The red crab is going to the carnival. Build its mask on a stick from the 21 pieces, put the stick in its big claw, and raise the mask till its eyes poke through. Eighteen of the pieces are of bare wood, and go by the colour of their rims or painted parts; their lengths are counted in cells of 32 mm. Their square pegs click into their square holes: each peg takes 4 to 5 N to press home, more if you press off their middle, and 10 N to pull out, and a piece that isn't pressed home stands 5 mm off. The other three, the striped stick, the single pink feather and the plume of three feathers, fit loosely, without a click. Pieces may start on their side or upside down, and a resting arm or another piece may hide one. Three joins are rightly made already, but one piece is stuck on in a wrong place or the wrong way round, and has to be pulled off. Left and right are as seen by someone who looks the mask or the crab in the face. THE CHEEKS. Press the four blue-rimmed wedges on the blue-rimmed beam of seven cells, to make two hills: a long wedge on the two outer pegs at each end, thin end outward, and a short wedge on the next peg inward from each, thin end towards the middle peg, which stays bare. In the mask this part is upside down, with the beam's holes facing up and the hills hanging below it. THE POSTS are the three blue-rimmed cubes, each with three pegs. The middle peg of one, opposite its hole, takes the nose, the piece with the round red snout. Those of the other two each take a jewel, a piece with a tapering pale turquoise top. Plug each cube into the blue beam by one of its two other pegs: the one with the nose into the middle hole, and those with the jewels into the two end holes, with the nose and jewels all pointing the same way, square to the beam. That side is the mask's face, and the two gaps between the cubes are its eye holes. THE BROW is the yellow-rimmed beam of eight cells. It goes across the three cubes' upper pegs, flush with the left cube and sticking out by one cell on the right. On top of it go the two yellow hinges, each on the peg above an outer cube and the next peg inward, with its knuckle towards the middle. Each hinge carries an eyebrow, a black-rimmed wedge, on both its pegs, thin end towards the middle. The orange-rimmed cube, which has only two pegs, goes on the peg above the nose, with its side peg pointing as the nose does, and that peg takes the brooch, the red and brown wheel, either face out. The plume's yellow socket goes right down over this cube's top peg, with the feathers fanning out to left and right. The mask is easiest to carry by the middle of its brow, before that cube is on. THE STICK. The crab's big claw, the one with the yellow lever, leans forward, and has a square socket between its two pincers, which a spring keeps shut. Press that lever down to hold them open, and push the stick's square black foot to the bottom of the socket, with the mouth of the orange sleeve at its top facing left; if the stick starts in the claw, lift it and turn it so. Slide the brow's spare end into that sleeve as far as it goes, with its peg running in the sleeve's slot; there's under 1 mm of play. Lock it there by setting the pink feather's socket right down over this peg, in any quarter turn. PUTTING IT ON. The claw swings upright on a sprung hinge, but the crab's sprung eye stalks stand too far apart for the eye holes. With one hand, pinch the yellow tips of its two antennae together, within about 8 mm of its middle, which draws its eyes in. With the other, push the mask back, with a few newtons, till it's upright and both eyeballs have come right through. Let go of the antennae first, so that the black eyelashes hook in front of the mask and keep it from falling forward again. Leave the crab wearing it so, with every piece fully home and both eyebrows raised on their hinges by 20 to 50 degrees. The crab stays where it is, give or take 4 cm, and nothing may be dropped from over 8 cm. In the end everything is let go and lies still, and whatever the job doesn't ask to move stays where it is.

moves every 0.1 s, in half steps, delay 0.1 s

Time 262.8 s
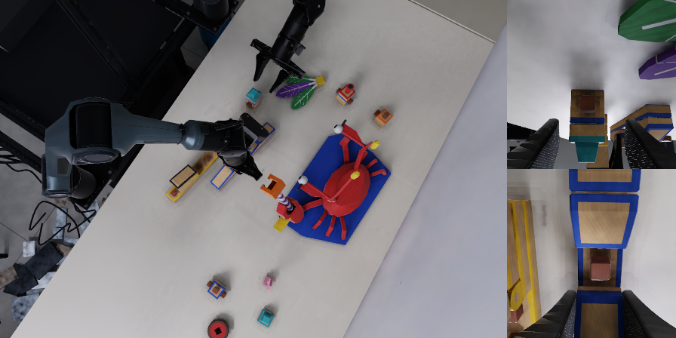C578 R492731305501600502574500432031 L509728357455567441579499439050

L489500495
L489500495
L489498498
L490498497
L490498497
L490498497
L490498497
L490498497
L490498497
L490498497
L492498499
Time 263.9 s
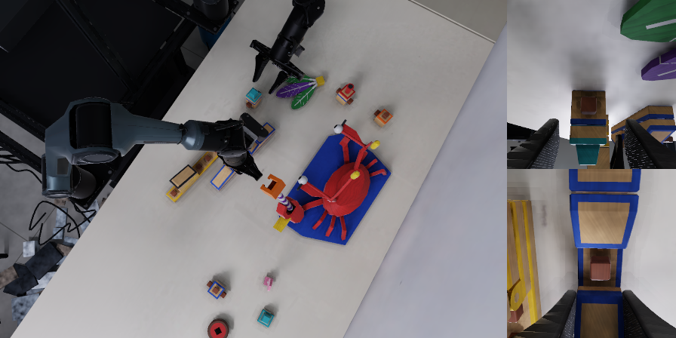C578 R492731305501600502574500432031 L509728357454567441579500438050

L493498500
L494498499
L494498499
L494496499
L494496499
L494496499
L494496499
L494496499
L494496499
L496498501
hold
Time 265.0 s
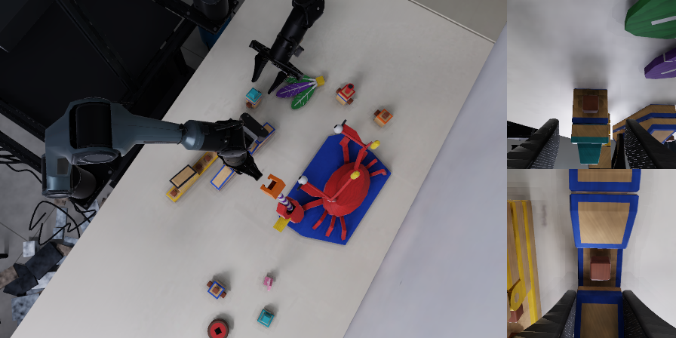C578 R492731305501600502574500432031 L508728357453566441579500438050

hold
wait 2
L496504495
L492510489
L487518482
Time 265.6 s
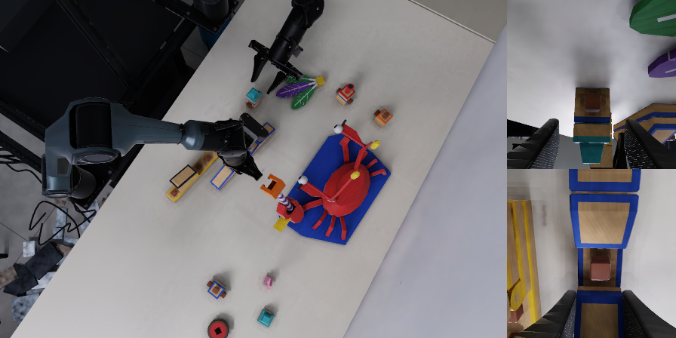C578 R492731305501600502574500432031 L507728356453566441578501438050

L486524481
L490524483500498497500
L496520488
L499518491
